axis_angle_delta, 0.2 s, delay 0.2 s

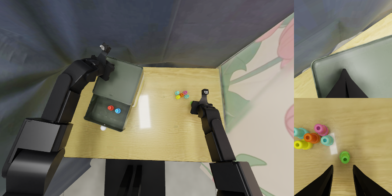R 613 -416 65, 34 -3 -94, -9 -100 0, 36. L 788 38 226, 47 -35 -81, -60 -80 -1, 0. Base. Camera 559 -136 752, 14 1 -99, 0 -100 -1

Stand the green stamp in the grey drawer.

right position: 0.5 -0.1 -0.5; rotation: 0.36 -0.69 0.63 0.8; gripper: 3.7
left position: -0.9 0.9 -2.1; rotation: 0.39 0.90 0.20 2.5
base: 0.0 0.0 0.0
